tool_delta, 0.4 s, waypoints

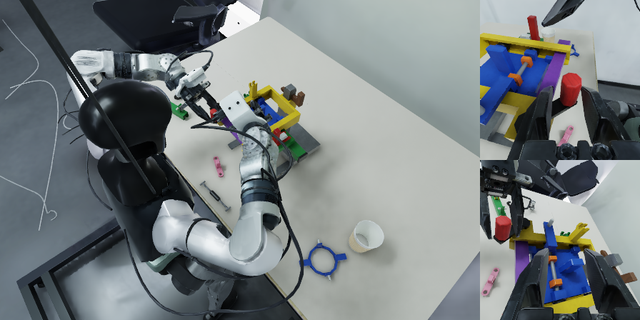R 14 531 466, -14 35 93, 82 -48 31, 33. L -65 581 489, 70 37 -62, -66 -1 -75, 28. Camera 824, 0 85 52, 100 0 0

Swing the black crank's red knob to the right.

R500500500500500500499 L501505464505505499501
